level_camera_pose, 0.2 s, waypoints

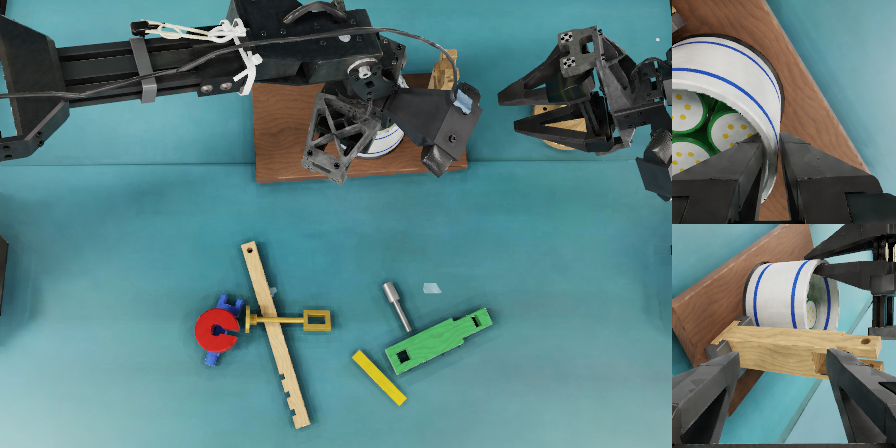R 190 709 319, -88 48 -5, -48 -85 23, 44. L 21 764 318, 2 100 1, -45 2 -89, 5. Camera 837, 0 96 27, 100 0 0
R547677330412548495452415523044 L505691329502600501455502411005

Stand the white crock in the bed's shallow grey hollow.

R548677330412548495452415523043 L505692329502600501455501411000
